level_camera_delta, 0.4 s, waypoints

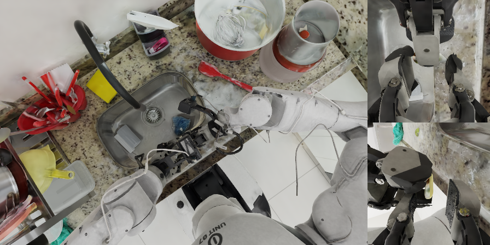R 0 607 -36, -78 47 -41, 33 87 38, 37. L -16 607 -48, 41 81 42, 53 16 -83, 37. Camera 937, 0 100 6, 100 0 0

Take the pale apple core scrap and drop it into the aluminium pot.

R490506494500500500499 L500500500500500500497
